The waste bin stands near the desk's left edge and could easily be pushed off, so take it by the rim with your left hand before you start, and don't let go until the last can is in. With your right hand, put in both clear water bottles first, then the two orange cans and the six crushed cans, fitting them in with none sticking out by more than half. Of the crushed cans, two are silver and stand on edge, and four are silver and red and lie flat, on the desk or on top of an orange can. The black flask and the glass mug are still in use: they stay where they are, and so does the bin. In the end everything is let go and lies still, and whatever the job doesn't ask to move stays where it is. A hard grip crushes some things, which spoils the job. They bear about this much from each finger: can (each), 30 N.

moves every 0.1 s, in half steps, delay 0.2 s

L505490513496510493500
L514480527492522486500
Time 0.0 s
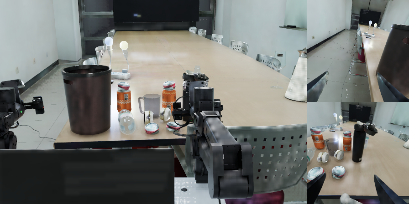C517 R538587529499513599600494502089 L386583531494507600599489507089

L527452542493538476494
L535438551492546470494
L539434558486550469488
L540436560480552470491
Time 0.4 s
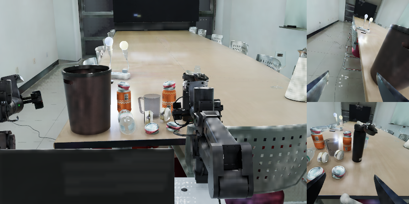C517 R538587529499513599600494502089 L388581536508517598597478495085

L542440559475554473487
L540446555469554474491
L540448555463552477487
L542450554461552481491
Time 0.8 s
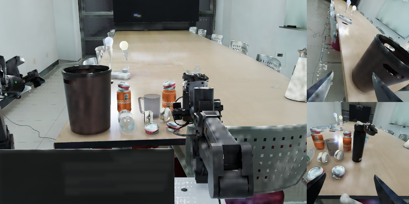C517 R538587529499513599600494502089 L394569549542526587585457472069

L539452551460550487491
L539452547458550488494
L535458535463542492500
L532466523466536494500
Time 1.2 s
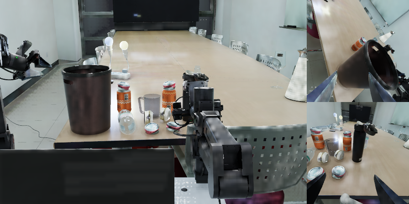C517 R538587529499513599600494502089 L399558563568539562569440461055

L538482513477526497500
L544496507486516496500
L529498502494508497500
L511494498
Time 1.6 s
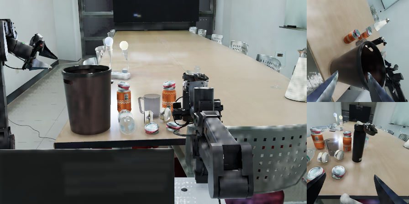C517 R538587529499513599600494502089 L405554570579547539561431461053

L502494496
L502494496
L502494496
L502494496
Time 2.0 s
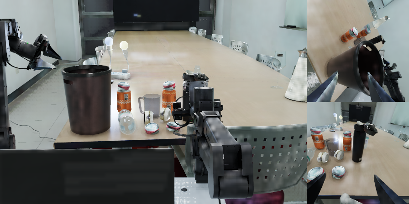C517 R538587529499513599600494502089 L407554570580548536559430460053

L501496497
L501496497
hold
hold
hold
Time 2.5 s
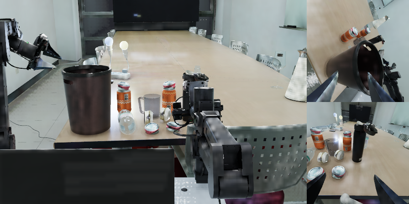C517 R538587529499513599600494502089 L407554570580548536559430461053

L525510511503502498500
L545522522504502500500
L557526529505500501495
L552526529505498504495
L536520525504496502494
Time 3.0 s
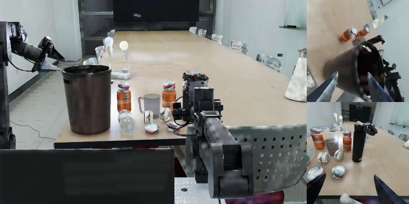C517 R538587529499513599600494502089 L413557572581546535558429460052

L524514521504496502494
L511508514502496503494
L502504508502496503494
L500504504501498502494
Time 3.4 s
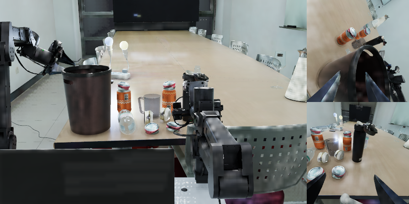C517 R538587529499513599600494502089 L420560575581546536558430459043

L498502504501498502494
L498500504501498502494
L499500503501498502494
L499500503501498502494
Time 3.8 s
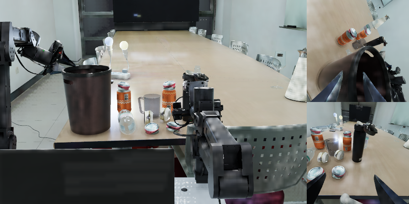C517 R538587529499513599600494502089 L420561576581546536558430459034

L499500503501500502494
L500500500501500502494
L500500500501500502494
L500500500500500500494
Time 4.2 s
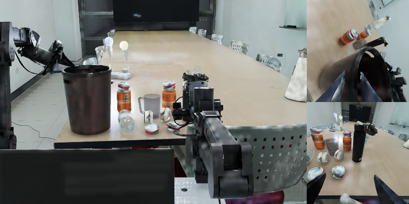C517 R538587529499513599600494502089 L420561576580547537559430459025

L500500500500500500494
L500502500500500500494
L498502501500500500494
L498502501500500500495
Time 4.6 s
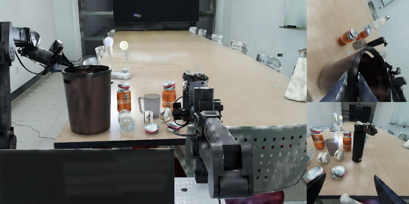C517 R538587529499513599600494502089 L420560576580547537559430459019

L498502501501500502495
L500502500500500500507
hold
hold
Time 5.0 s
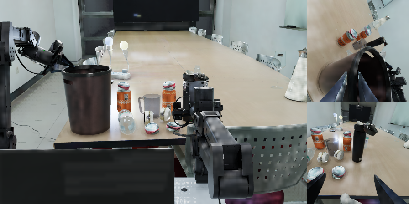C517 R538587529499513599600494502089 L420560576580547537559430459019

hold
R486502504493496481500
R472506507486492462500
R464500510484488437500
R462496511484486426500
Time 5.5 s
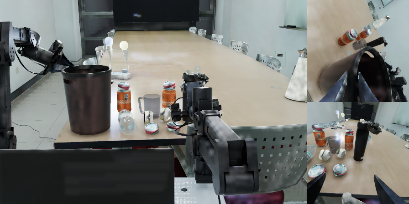C517 R535589529496517598599488506089 L420560576581547537559431459019

R459498513483480420500
R459500513480476419500
R454502513480472419500
R453506511480468419500
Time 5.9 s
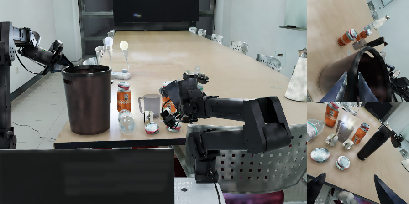C517 R526590531494533594581447524089 L420560576581547537559431459019

R453508511479462422500
R453506511480460423500
R453506511479454426500
R454508509479452426500
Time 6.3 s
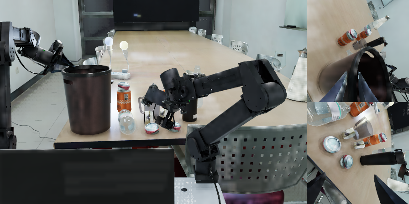C517 R516591534492549587538421548089 L420560576581546537559431459019

R451508508479446429500
R450510509477444430500
R449512507477440434500
R449512505477436437500
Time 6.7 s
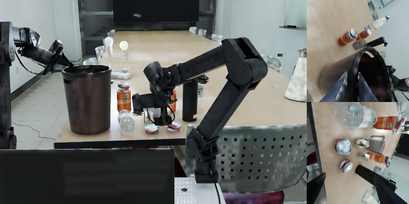C517 R506592537492564576483424563089 L420560576581546537559431459019

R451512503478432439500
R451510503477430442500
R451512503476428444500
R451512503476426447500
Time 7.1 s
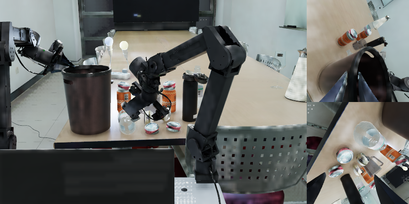C517 R495593539491578562433449554089 L420560576581546537559431459019

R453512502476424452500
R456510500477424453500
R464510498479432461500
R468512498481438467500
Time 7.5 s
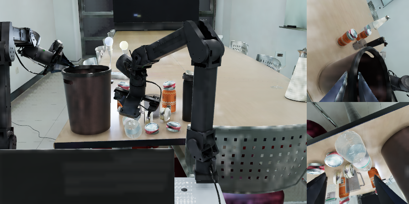C517 R483595542491588546404480521089 L420560576581546537559431459019

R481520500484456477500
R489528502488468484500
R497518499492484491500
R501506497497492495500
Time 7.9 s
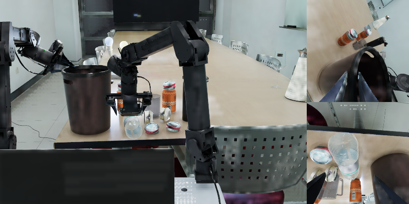C517 R476598543493594534401497488089 L420560576581546537559431459019

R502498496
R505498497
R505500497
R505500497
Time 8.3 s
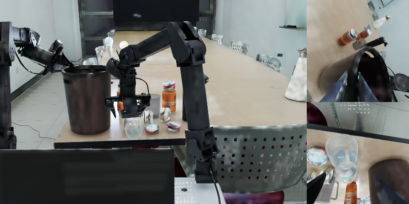C517 R475600543493594532401499483089 L420560576581546537559431459019

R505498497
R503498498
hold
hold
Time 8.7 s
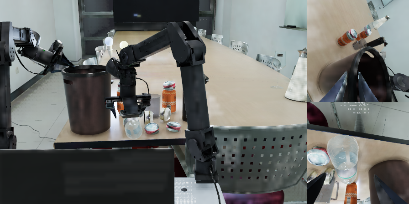C517 R476600542494595532402499483089 L420560576581546537559431459019

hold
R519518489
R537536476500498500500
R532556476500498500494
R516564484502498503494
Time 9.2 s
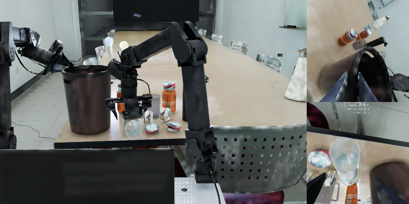C517 R478602540494595531402500482089 L420560576581546537559431459019

R503554494502498503493
R497538499
R494520501502500503482
R497512499499500503482
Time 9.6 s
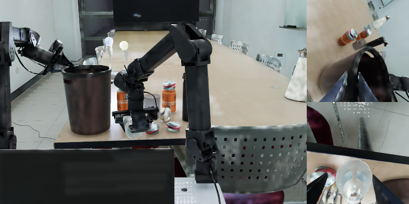C517 R483612537494595532402500482081 L420560576581546537559431459019

R497506499498500501482
R499506498498500501482
R499506498498500501482
R498506497498500501482
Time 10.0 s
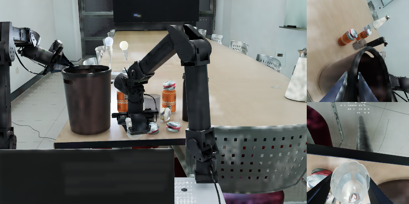C517 R482613538493594533402499482059 L420560576581546537559431459019

R498506497498500501482
R501506497497500499482
R501506497497500499491
R501504497497500499491
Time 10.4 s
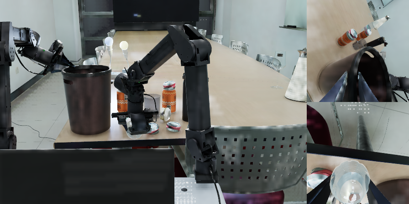C517 R482613538493594533402499482055 L420560576581546537559431459019

R501492497497500499491
R501482497
R501462495
R502442499
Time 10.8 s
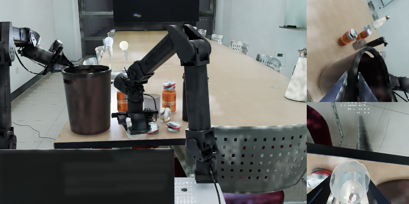C517 R482613538493595532402499482055 L420560576581546537559431459019

R501438502
R501446502
R503466501
R501480502
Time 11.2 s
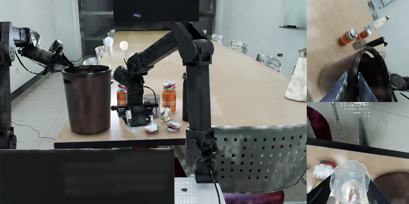C517 R482606537493595530402499481055 L420560576581546537559431459019

R500486504
R499486505
R499486505
R500486507
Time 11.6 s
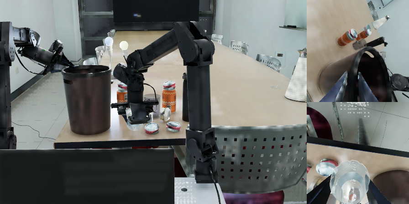C517 R482604536494595529402499481055 L420560576581546537559431459019

R501490506
R502494503
R502496503
hold
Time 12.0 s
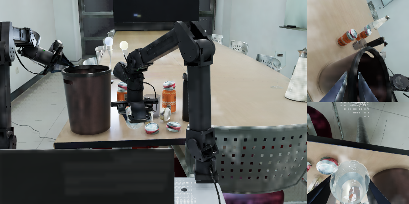C517 R482603537493595531402499481055 L420560576581546537559431459019

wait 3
R497470499505504504490
R494440501507510508490
R483406503513528522490
R475396501517542532490
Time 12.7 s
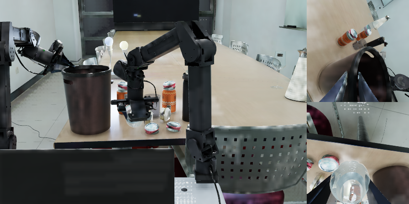C517 R482599537492594533401498483055 L420560576581546537559431459019

R465384500518552545490
R458378504518556557490
R447374506511554566490
R440372508507550570490
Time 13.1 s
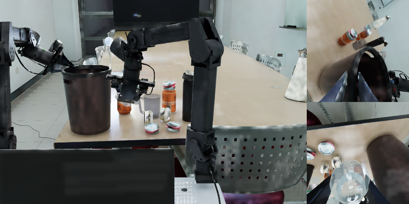C517 R476577538482586547403476507054 L420560576581546537559431459019

R432376508500544574490
R426378509495540577490
R414384512487532580490
R404388510481526581490
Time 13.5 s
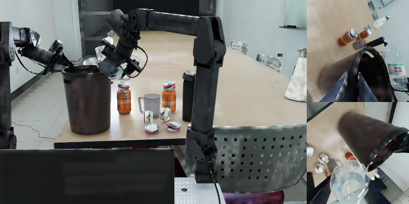C517 R466552540463571560429437531054 L420560576581546537559431459019

R402396511472520582490
R400402512465514581490
R408420517457510577490
R414434520451508573490
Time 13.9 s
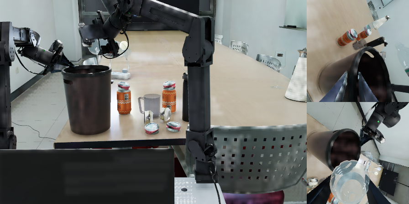C517 R449530542442554561474417549054 L420560576581546537559431459019

R434462530445510565490
R449482535441510558490
R467510547435510550490
R477528555428512547490
